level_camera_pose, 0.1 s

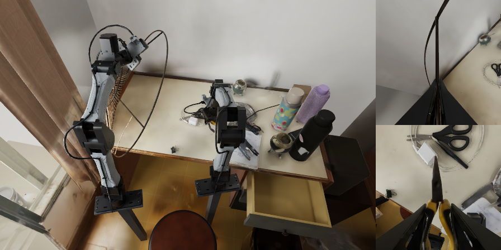R 117 854 716, -16 98 11, 91 11 41, 45. L -210 533 848, 43 26 86, 62 61 -50, 6. Camera 969, 0 78 63, 100 0 0
R529713429484598511591511541045 L448633462543526586562561450006

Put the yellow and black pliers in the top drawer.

R537711420487598512595509529000 L447634462544526586561561450000
